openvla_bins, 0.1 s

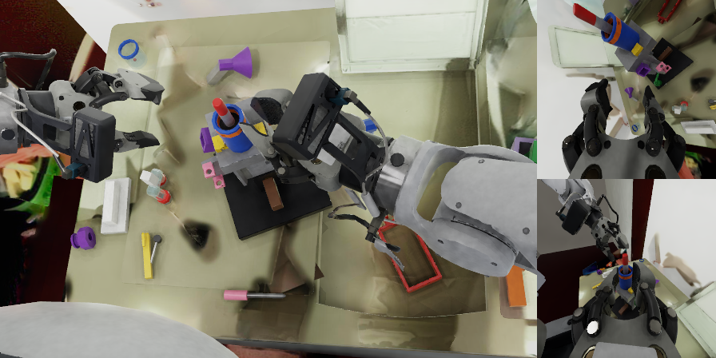R -16 -63 609, -87 -37 34, 45 -87 20, 22. L -139 -76 697, 88 -8 48, -17 87 46, 55. Camera 847, -23 -33 -92

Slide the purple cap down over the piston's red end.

128 128 128 128 128 128 45 125 131 133 132 127 142 118
